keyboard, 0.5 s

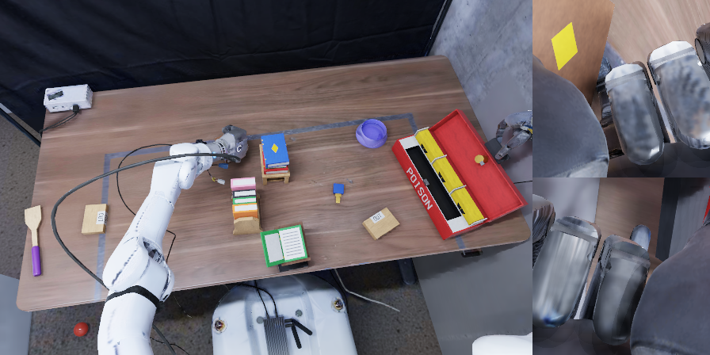R 668 885 519, 8 96 -28, -43 -22 -87, 54, tips -57 -134 241, -55 -199 241, -25 -147 137, -3 -149 134, 15 -155 126. L -128 1013 614, -37 58 73, 89 -2 46, 63, tips -79 131 229, -82 209 228, -35 153 129, -16 156 127, 5 164 120. Camera 1038, 0 90 44, 100 0 0

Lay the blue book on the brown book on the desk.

L> a1 z27 thumb -5 -13 -2 index -6 12 -3
